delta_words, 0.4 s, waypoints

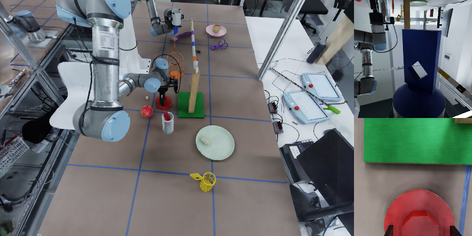R -79 965 813, 0 100 0, 1 0 -100, 87. L 9 670 1323, 23 -34 -91, 97 0 25, 65. Camera 996, 1 82 57, 100 -2 0

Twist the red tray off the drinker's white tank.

R left 13 up 49 away 6 cw 9 close 40 L right 0 close 40
